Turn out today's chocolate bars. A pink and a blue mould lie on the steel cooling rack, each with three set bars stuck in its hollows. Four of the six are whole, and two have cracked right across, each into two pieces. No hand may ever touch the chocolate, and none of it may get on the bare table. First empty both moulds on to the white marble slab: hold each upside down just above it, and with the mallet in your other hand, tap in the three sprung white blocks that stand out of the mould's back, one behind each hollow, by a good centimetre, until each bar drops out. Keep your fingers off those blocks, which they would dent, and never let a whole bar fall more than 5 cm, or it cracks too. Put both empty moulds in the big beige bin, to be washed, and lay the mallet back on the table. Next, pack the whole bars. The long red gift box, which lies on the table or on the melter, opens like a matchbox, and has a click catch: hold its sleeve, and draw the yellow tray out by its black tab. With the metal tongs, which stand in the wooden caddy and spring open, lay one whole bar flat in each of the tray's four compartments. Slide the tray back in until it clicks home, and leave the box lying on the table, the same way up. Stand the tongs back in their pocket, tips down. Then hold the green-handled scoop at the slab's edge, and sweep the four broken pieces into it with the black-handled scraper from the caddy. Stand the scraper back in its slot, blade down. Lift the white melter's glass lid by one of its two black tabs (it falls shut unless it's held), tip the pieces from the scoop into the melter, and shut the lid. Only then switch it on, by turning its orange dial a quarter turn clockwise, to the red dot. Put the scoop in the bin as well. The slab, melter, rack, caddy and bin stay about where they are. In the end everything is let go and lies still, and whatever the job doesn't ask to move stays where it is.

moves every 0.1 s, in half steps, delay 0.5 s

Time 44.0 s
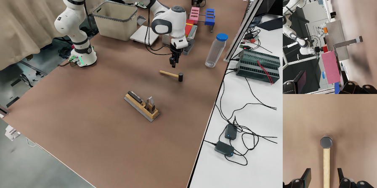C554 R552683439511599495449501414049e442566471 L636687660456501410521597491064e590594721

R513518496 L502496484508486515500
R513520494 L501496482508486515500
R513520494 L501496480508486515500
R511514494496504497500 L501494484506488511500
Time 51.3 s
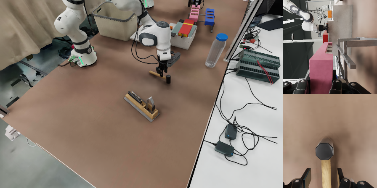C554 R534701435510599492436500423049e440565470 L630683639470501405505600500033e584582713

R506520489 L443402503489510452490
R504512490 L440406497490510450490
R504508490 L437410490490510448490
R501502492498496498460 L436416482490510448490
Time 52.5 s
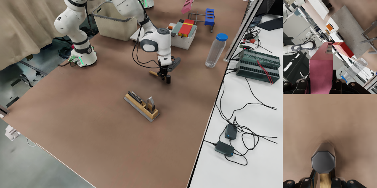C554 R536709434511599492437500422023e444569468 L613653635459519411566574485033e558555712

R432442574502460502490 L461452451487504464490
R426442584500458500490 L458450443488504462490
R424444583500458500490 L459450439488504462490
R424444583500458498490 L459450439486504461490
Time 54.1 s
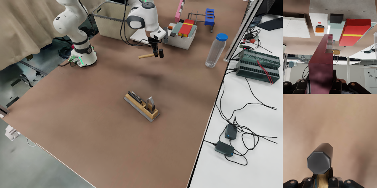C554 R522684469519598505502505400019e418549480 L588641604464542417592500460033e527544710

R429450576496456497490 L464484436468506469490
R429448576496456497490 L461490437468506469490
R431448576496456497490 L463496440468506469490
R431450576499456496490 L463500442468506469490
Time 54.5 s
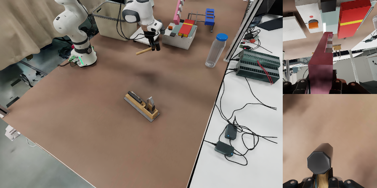C554 R517679480521597509524504403019e410546485 L581641596466539415587480456033e525544708

R432452574499456496490 L462502443470508469490
R432454574499456496490 L462504447470508469490
R432454572499456496490 L461506451470506471490
R434454573499458496490 L461510453468506471490
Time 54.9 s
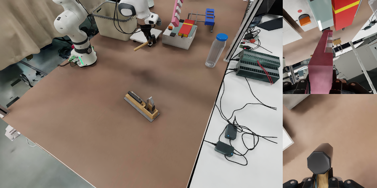C554 R511673492520597513545503411019e401544490 L573642588467534412579459454033e525544706

R446464548498470498490 L458516459468506469490
R460476524498484498490 L457518465468506471490
R469486503498492500490 L462512470471506475490
R476492496 L470506475473504482490
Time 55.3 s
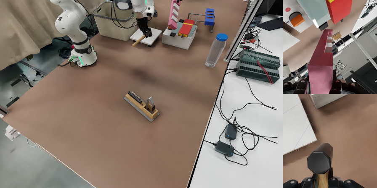C554 R504668505519597518564502423019e392543494 L566646582466530411567441455033e528545703

R478494497 L477496480474502486490
R480492497 L483488481475500490490
R483492495 L488484484479500495490
R486492496 L490480484480500497490
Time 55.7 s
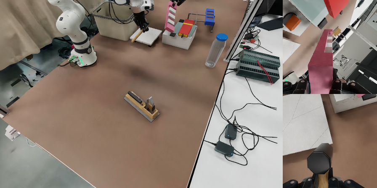C554 R500664513518596520574500433019e385543495 L557652578465526410552426458033e532547699

R492494499 L492476485480498499490
R496496499 L492476485480498499490
L490476484480498499490
L492474485482498499490
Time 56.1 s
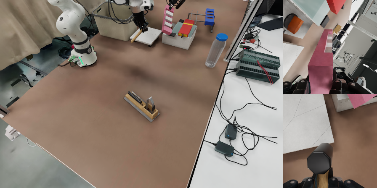C554 R498664513517597520575500434019e384543496 L553658577464524410542418461033e535548696

R504502501 L497470483483496503490
R504502503 L502466484485496506490
R504504503 L504462485485494506490
R504504503 L506462485485494506490
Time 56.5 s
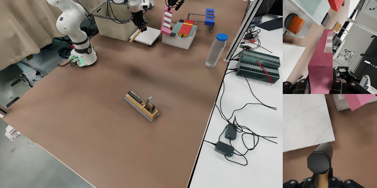C554 R497662512517597519575500434019e381543496 L550660577463523410537415463033e536549695

R504504501 L506462485487494506490
R504504501 L506468489489496506490
R504502501 L505478495493498505490
R504502501 L505486497
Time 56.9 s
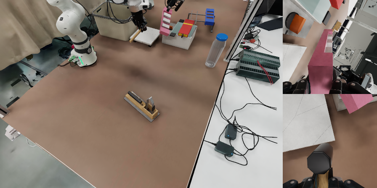C554 R497662512517597520575500434019e381543496 L549662577463523410535414464033e537550694

R504500501 L504492501
R504498501 L502496500
R506498501
R506498501
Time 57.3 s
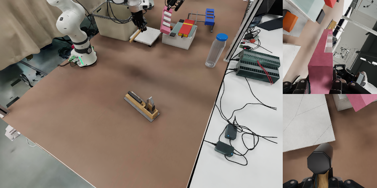C554 R497662512517597520575500434019e381543496 L549658575464517408538413469033e537550694

R506498501
R504498501
hold
hold
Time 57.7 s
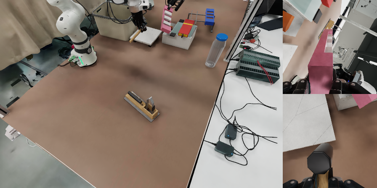C554 R496663512516597520575501434019e381543496 L550657575464516408538413470033e538550694

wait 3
R508500526498500502490 L479522503493504491490
R516500551495500503490 L459542506487508482490
R525502575491502507490 L442562511480512475490
R527504587486502510490 L431578513476514474490
R527506587486502512490 L433582512476514474490
R527506585486502514490 L435584516476512474490
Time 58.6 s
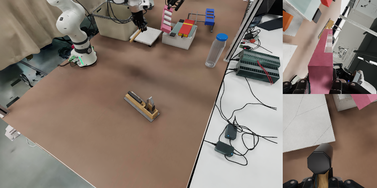C554 R497663512517597520575500434019e382543496 L550657575464516408538412470033e538550694

R528506581483502516490 L434582520478512474490
R528504577483504518490 L435578524477512476490
R530502580483504518490 L433580524477512476490
R532502580483504516490 L432582522478514474490
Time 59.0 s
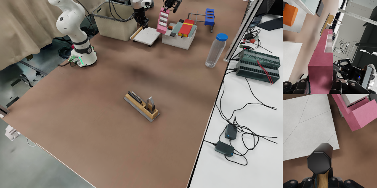C554 R500662523515597517576500435019e386543496 L542663578460513409526407475033e541552691

R530500578483504516490 L432582522478514474490
R532504582484504514490 L444576507483514481490
R533506586486504514490 L457568491486512488490
R533508586486504512490 L469560479489510490490
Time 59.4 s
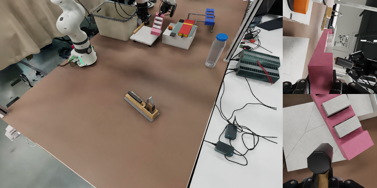C554 R503662536509599511576500435019e396543497 L532673581456509410513402484033e549558685

R531520576486504512490 L478546482491508493490
R527528563488504510490 L483534491495506495490
R523532548489504508490 L488526498496506497490
R519526533491504505490 L490520502496506497490
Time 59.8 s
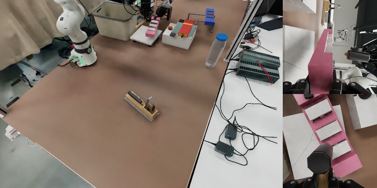C554 R507662548503600505576500435019e408546497 L524683584454506412502400491033e555565680

R515524521491504503490 L489518504496506497490
R511520510492502501490 L489518504496506497490
R508518503492502501490 L489516504498506498490
R504516501492502499490 L491512503
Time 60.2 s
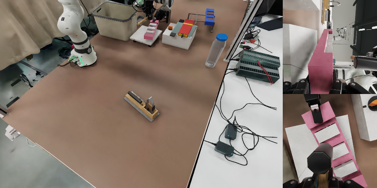C554 R511665559498600501576502435019e420550497 L522687581453505412500400494033e558570676

R504516499492504499490 L496506501
R504516499492504499490
R506516499492504497490
R506512499492502497490
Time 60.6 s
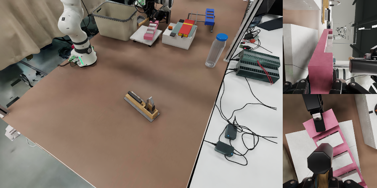C554 R513669564496600500576503435019e427554498 L522688581452505413499400495033e558571675

R507508497492502497490
R507502497493502495490
R507500497493502495490
R505498495493504495490
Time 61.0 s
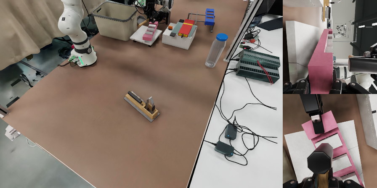C554 R513672564495600500576504435019e430555498 L521690581450505413499400495033e559573674

R505498495493504495490
R503500496494502497490
hold
hold
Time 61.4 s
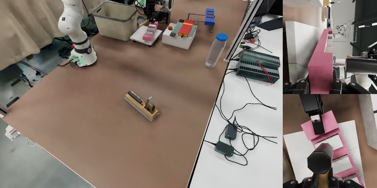C554 R513673565495600500576504435019e431556498 L521690581450505413499400495033e559573674

hold
hold
hold
hold
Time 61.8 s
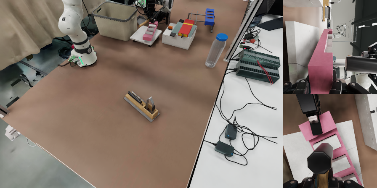C554 R514673564497600497576501434019e431556499 L521690581450505413499400495033e559573674

hold
hold
hold
hold
hold
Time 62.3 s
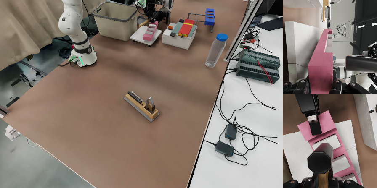C554 R514673564497600497575500434019e431556499 L521690581450505413498400496033e559573674

hold
hold
R499504508497516504490
R498508512495532505490
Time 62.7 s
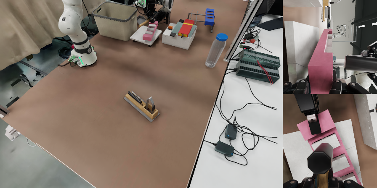C554 R514673564497600496575500434019e431556499 L521690581450505413498400495033e558573674

R497512520495546509490
R499514522493552509490
R499526518495538507490
R502536514499522506490
R501546508499512504490
R502550502502506502490
R504546503
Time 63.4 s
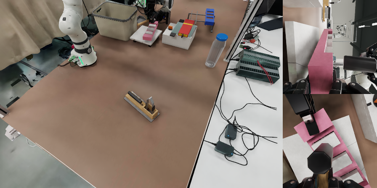C554 R513674565493600494565500424019e433557500 L521690581450505413499400495033e558573674

R508540503
R509528505
R509518505
R508486503 L498496498
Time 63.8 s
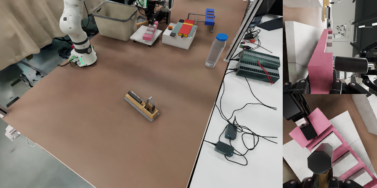C554 R512678567489599493556500417019e436560502 L521690581450505413499400495033e558573674

R508456503 L497496495
R506456503 L497496495
R495450481 L496498497
R480454462
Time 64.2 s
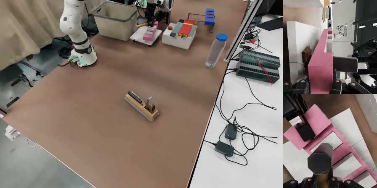C554 R512682567488599493555501417019e438562502 L521690582450505413499400495033e558572674

R467470436
R457486412
R457494424
R460510443
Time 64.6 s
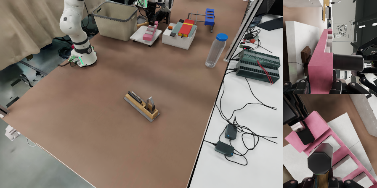C554 R514679567490599493555500416019e438561502 L521690581450505413499400495033e558572674

R469522467
R474536484507498497490
R479544491507498497490
R485542494507498497490
